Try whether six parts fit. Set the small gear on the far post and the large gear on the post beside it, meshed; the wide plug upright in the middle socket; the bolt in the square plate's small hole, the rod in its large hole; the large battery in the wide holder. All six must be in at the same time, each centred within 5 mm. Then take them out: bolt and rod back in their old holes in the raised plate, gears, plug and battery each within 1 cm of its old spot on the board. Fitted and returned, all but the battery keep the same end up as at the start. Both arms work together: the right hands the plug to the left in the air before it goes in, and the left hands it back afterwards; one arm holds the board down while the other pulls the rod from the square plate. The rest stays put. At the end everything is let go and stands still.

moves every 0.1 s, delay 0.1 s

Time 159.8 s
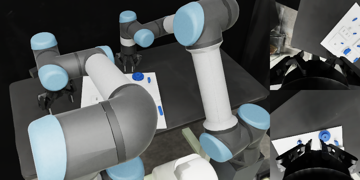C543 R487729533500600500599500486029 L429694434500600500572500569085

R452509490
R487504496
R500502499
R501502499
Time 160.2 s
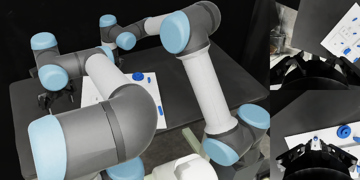C543 R470731530500600500599499487029 L429694434500600500572500569085

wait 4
R500503501
R500505501
R500506500
R500505500
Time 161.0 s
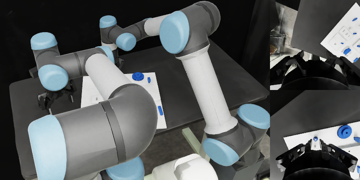C543 R470732530501600499599499487029 L429694434500600500572500569085

R500504500
R500504500
R500504500
R500504500
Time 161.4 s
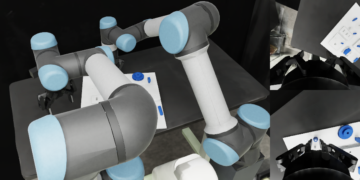C543 R470734530501600499599499487029 L429694434500600500572500569085

R500504500
R500504500
R500504500
R500504500
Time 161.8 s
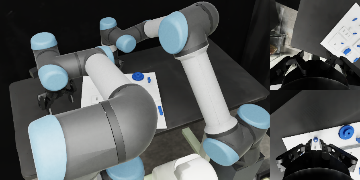C543 R470735530500600499599499487029 L429694434500600500572500569085

R501504500
R501504500
R501504500
R500504500
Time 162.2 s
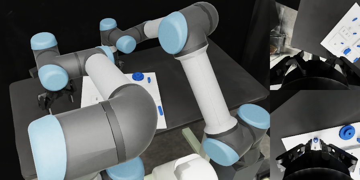C543 R470736530500600499599499487029 L429694434500600500572500569085

R500504500
R500503500
hold
hold
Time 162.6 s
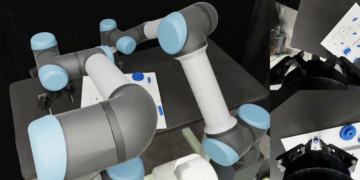C543 R470737530501600499599499487029 L429694434500600500572500569085

hold
R501500500501500500471
R501500500501500500471
R500500500500500500472
R499499500500500500485
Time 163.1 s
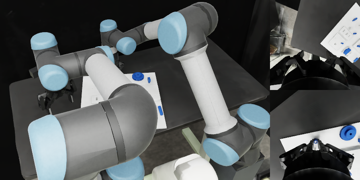C543 R470737530501600500599499487014 L429694434500600500572500569085

R500499500500500500486
R500499500501500500486
hold
hold
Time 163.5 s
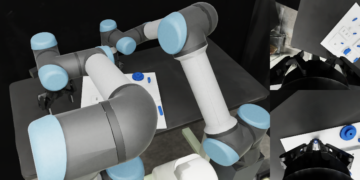C543 R470737530501600500599499487014 L429694434500600500572500569085

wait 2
R500498500
R500497501
R500495501
R499494501
R499490501
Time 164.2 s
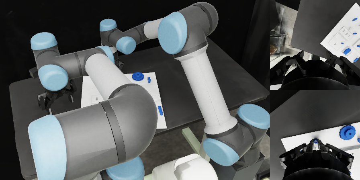C543 R470736530501600500599499487014 L429694434500600500572500569085

R498488502
R499483502
R499480502
R503477499
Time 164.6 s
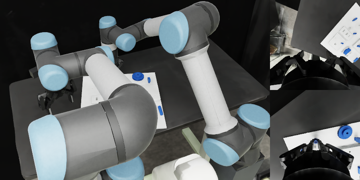C543 R470732530501600500599499487014 L429694434500600500572500569085

R508478497
R514481496
R517483496
R512490498
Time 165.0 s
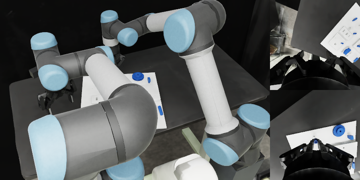C543 R473724529501600500599499487014 L429694434500600500572500569085

R506495499
hold
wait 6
R511509498
R534526493
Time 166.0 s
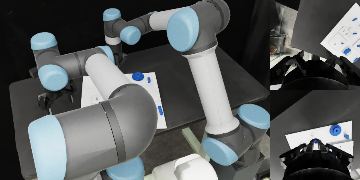C543 R475723528501600500599499487014 L429694434500600500572500569085

R556540486499500500490
R552535485
R529518490
R507504497
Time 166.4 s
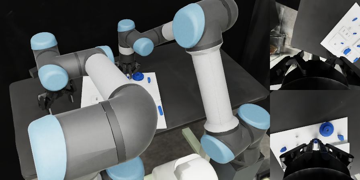C543 R492734524501600499599499487014 L429694434500600500572500569085

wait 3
R499501500
R499502500
R499503500
R500503500
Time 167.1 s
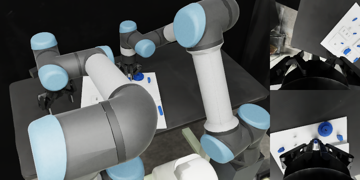C543 R492735523500600500599499487014 L429694434500600500572500569085

R500504499
R500504499
R500504499
R500504499
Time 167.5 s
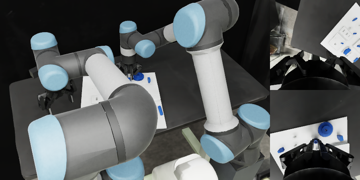C543 R492735524500600500599500487014 L429694434500600500572500569085

R500504499
R500503499
hold
hold
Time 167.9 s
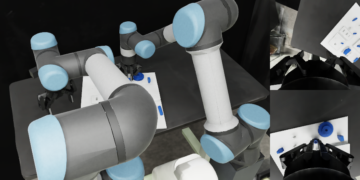C543 R492736523501600500599499487014 L429694434500600500572500569085

hold
R500501500500500500515
R500500500500500500515
R500500500500500500515
R500500500500500500509
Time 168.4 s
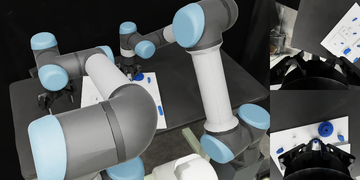C543 R492736523501600499599499487024 L429694434500600500572500569085

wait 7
R500499500
R500498500
R499496500
R499494501
R499491502
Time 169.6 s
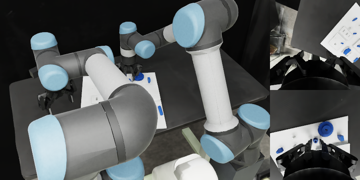C543 R492736523501600499599499487029 L429694434500600500572500569085

R499489502
R498483498
R497479494500499500500
R495478488
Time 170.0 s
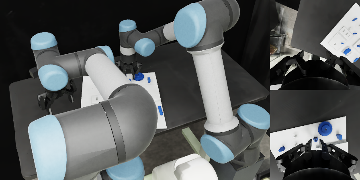C543 R492733523501600499599499487029 L429694434500600500572500569085

R493481485501498501500
R495487490
R497493496
R499497501
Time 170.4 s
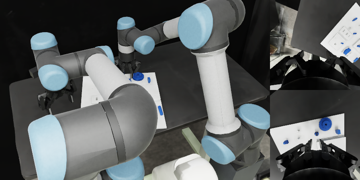C543 R490728518500600499599500488029 L429694434500600500572500569085

R500498501
R500498501
R500498501
R500498501
R500498501
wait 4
R492501488500498500500
R473503455500494500500
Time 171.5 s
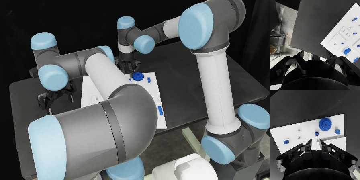C543 R490727518500600500599500489029 L429694434500600500572500569085

R453506413500489500500
R447507385500487500500
R456508385500487500500
R473506414500490500500
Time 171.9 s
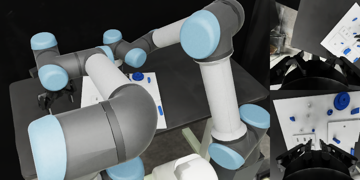C543 R475729488500600500600500501029 L429694434500600500572500569085

R489503457500495500500
R498501488
hold
R501502499
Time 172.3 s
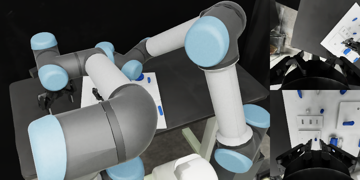C543 R470730473500600500600500508029 L429694434500600500572500569085

R501502499
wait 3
R500503499
R500505499
R500506500
R500506500
R500506500
R500506500
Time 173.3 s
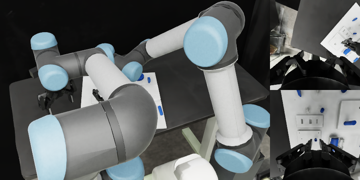C543 R470731473500600500600500508029 L429694434500600500572500569085

R500505500
R500505500
R501505500
R501505500
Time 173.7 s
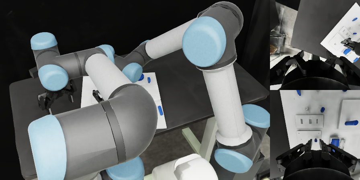C543 R470733473500600500600500508029 L429694434500600500572500569085

R501504500
R500504500
R500504500
R500504500
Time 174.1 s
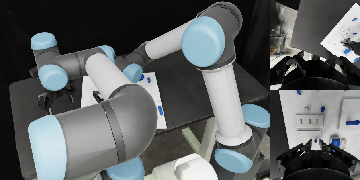C543 R470734473500600500600500508029 L429694434500600500572500569085

R500504500
R500504500
R501505500
R501505500
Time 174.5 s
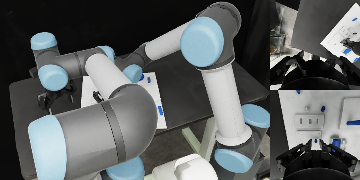C543 R470735473500600500600500508029 L429694434500600500572500569085

R501504500
R500502500
hold
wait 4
R500500500500500500471
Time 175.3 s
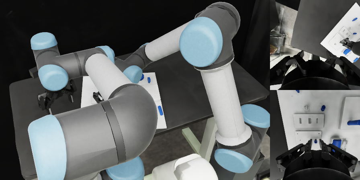C543 R470736473500600500600500508029 L429694434500600500572500569085

R500500500500500500471
R500500500500500500472
R500500500500500500485
R500500500500500500489
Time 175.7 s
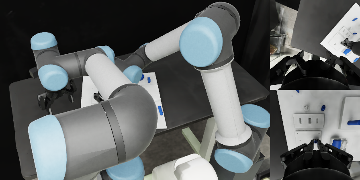C543 R470736473500600500600500508011 L429694434500600500572500569085

R500500500500500500489
R500500500500500500489
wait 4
R500498500
R499497500
R499494501
R498491501
R498487501
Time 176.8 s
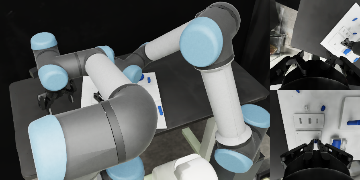C543 R470735473500600500600500508011 L429694434500600500572500569085

R497483501
R503477504
R509472506
R517467513
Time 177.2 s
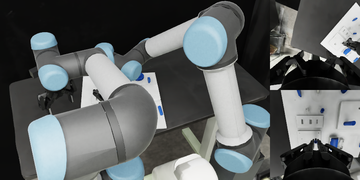C543 R470729473501600499600500508011 L429694434500600500572500569085

R520465517
R521468519
R520473518
R513485512
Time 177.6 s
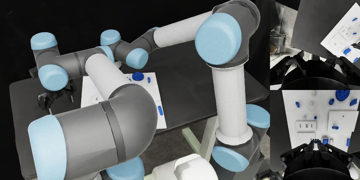C543 R477718479500600500600500508011 L429694434500600500572500569085

R506493506
hold
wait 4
R508503510
R529515534
